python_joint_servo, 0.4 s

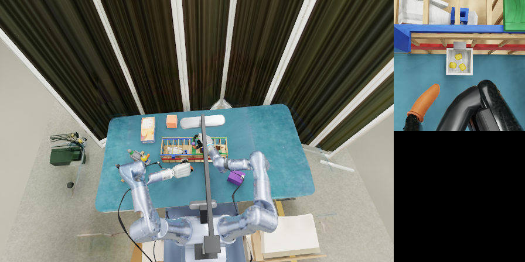R joints 75 -92 28 -83 1 50 -28, 511 31 146, 5 94 -34, 100 -6 -1, 19, tips -35 95 112, -58 112 138, -43 77 79, -57 76 66, -73 78 57. L joints -75 -86 36 -81 86 78 52, 383 99 86, 40 -1 -92, -5 -100 0, 57, tips 16 86 129, 34 139 143, 30 84 80, 44 81 69, 59 84 56. Camera -103 22 1354, 51 -1 -86, -6 -100 -2
right.servo_j([1.300, -1.599, 0.494, -1.444, 0.015, 0.878, -0.492])
right.gripper.move(0.019)
right.move_thumb(-0.035, 0.095, 0.112)
right.move_index(-0.058, 0.112, 0.138)
right.move_middle(-0.043, 0.077, 0.079)
right.move_ring(-0.057, 0.076, 0.066)
right.move_little(-0.073, 0.078, 0.057)
left.servo_j([-1.304, -1.500, 0.633, -1.406, 1.504, 1.360, 0.911])
left.gripper.move(0.057)
left.move_thumb(0.016, 0.086, 0.129)
left.move_index(0.034, 0.139, 0.143)
left.move_middle(0.030, 0.084, 0.080)
left.move_ring(0.044, 0.081, 0.069)
left.move_little(0.059, 0.084, 0.056)

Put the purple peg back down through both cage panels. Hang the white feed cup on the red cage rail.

right.servo_j([1.290, -1.613, 0.489, -1.430, -0.005, 0.872, -0.483])
right.gripper.move(0.000)
left.gripper.move(0.062)
left.move_index(0.034, 0.138, 0.143)
